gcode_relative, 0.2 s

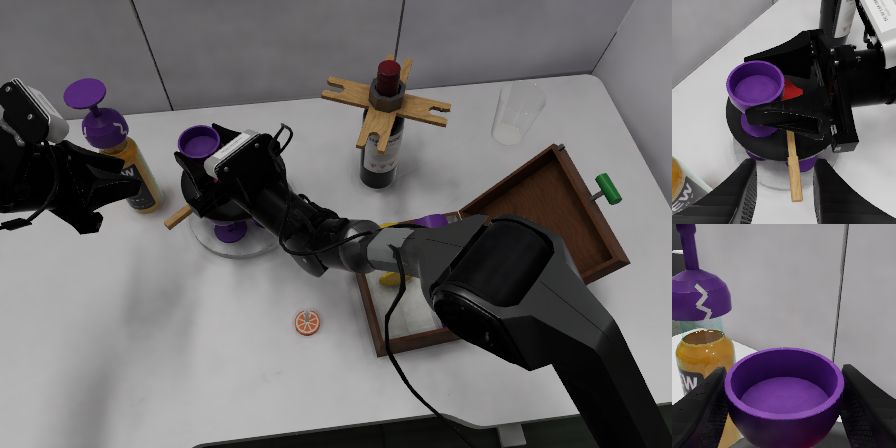R 474 136 157, 73 68 -1, 68 -73 -1, 56. L 385 210 223, 45 -62 -64, -81 -59 0, 29. Camera 17 1 694, 51 -5 -86, -10 -99 0

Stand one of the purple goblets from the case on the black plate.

T1 G91 G1 X-1.2 Y-3.0 Z-1.3 A-0.2 B-0.2 C0.0 S44.9
T2 G91 G1 X0.0 Y0.0 Z0.0 A0.0 B0.0 C0.0 S30.2
